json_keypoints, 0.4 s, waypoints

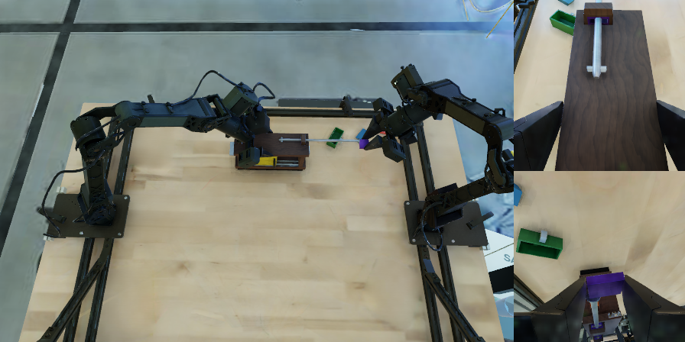R 197 -278 124, -13 58 -81, -99 -1 15, 28. L 194 -2 112, 1 -71 -71, -100 0 -1, 70. Camera -311 15 1023, 42 1 -91, 2 -100 0
{"right": {"points": [212.3, -346.8, 221.4, 220.8, -277.6, 120.9, 173.6, -278.1, 127.9]}, "left": {"points": [193.2, 82.7, 197.0, 149.2, -2.2, 111.6, 239.1, -2.0, 112.5]}}

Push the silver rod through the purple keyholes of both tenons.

{"right": {"points": [212.7, -265.3, 222.4, 213.9, -195.7, 123.2, 180.3, -196.2, 128.3]}, "left": {"points": [193.2, 82.6, 197.1, 156.1, -2.2, 111.7, 232.3, -2.0, 112.4]}}
